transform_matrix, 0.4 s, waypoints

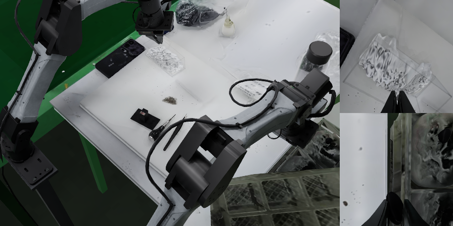R 507 -252 97, 38 -5 -92, 6 -99 8, 16. L 497 226 90, 19 -2 -98, 60 -79 13, 5. Camera -75 -420 960, 39 41 -82, 72 -69 0
right matrix: 0.924 0.063 0.377 0.507 0.089 -0.995 -0.052 -0.252 0.372 0.082 -0.925 0.097; gripper: 0.016
left matrix: 0.779 0.598 0.188 0.497 0.612 -0.790 -0.020 0.226 0.137 0.131 -0.982 0.090; gripper: 0.005

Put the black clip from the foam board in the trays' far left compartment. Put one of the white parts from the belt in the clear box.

right matrix: 0.888 -0.021 0.460 0.550 0.016 -0.997 -0.076 -0.316 0.461 0.075 -0.884 0.082; gripper: 0.012
left matrix: 0.779 0.603 0.172 0.501 0.613 -0.790 -0.004 0.225 0.134 0.109 -0.985 0.066; gripper: 0.000
